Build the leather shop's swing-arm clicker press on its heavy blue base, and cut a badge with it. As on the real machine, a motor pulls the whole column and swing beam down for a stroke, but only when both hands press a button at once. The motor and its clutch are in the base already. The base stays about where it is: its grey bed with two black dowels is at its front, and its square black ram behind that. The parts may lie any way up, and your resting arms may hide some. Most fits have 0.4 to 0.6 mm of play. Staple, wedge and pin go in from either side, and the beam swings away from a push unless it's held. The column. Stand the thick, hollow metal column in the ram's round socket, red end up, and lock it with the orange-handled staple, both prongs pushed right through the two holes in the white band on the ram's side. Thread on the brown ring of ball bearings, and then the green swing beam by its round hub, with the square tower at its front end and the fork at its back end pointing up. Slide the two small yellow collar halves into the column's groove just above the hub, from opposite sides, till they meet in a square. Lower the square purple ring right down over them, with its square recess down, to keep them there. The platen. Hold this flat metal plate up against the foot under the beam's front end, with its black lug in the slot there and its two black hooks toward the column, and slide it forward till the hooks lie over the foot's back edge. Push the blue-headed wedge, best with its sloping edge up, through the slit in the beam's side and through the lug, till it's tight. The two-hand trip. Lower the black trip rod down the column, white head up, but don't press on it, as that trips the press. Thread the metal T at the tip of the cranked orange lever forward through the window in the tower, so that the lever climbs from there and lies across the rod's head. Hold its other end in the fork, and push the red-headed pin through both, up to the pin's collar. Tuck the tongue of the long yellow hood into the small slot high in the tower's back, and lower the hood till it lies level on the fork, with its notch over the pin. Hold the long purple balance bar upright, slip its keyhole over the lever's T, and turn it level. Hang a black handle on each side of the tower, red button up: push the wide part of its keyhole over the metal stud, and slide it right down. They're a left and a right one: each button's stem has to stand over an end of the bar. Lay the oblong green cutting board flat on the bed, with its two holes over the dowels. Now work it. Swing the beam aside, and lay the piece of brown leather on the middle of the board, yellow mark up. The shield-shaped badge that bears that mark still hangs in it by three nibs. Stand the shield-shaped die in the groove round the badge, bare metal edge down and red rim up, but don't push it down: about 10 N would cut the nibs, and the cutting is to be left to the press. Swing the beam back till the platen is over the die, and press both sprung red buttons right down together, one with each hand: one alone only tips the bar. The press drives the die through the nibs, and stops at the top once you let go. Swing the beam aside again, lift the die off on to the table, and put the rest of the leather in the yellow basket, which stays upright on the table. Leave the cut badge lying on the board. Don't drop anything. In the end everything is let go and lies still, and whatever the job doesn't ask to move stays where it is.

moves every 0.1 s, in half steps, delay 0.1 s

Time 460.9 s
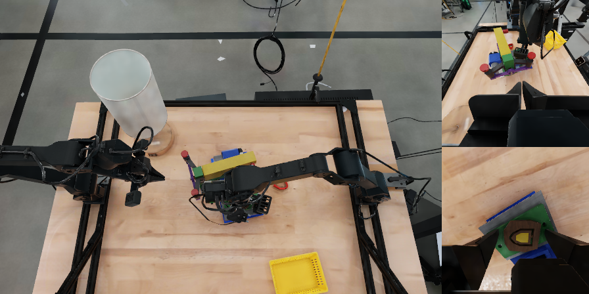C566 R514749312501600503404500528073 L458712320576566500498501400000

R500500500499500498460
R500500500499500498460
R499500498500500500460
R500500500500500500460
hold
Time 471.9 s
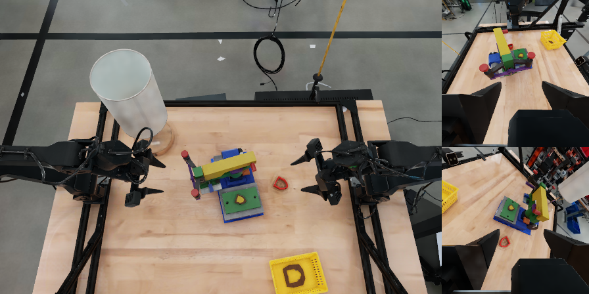C566 R552712322425566502458450576075 L458712320576565500498502400067

hold
hold
hold
hold
hold
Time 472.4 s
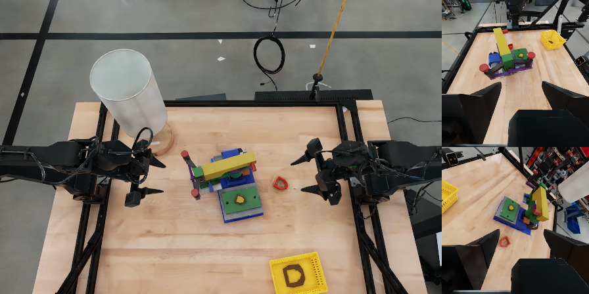C566 R552712322425566502458450576075 L458712320576565500498502400067

hold
hold
hold
hold
hold
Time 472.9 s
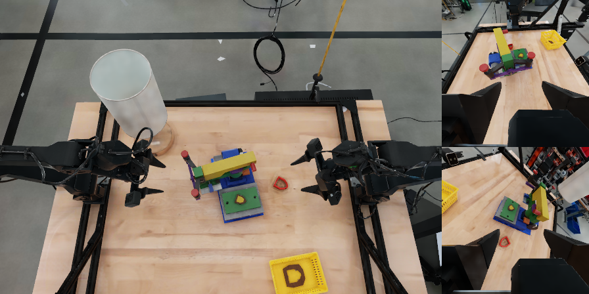C566 R552712322425566502458450576075 L458712320576565500498502400067

done
